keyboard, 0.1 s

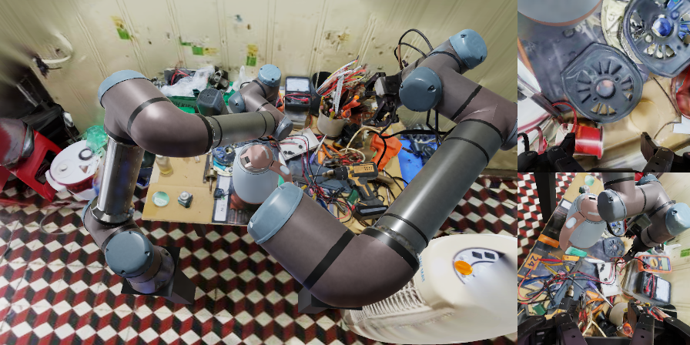R 314 676 583, -34 91 25, -21 -33 92, 63. L 33 1009 788, -5 99 11, -91 -9 41, 83. Camera 1069, 2 87 49, 100 -2 0

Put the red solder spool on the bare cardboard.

L> d5 f1 s1
